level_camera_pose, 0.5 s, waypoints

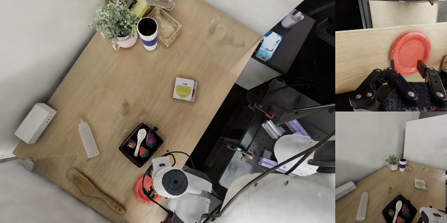R -49 836 -247, -20 94 -28, -57 -35 -75, 53. Camera 902, 0 100 8, 100 0 0
R488709188480594472443465425053

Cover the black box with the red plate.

R487722188479594472445465424053
